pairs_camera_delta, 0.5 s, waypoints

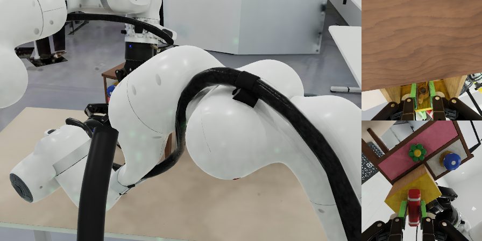R -142 -19 1052, 47 -41 78, -71 -70 6, 18. L -116 -44 1093, -7 99 16, 87 13 -48, 18. Camera 671, 0 -89 -46

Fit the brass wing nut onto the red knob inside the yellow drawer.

R: position x=+1 y=+0 z=+0 rotation rx=+28.5 ry=-24.0 rz=+45.1 grip=-18 | L: position x=+0 y=+0 z=-1 rotation rx=-0.1 ry=+0.0 rz=+0.0 grip=-18
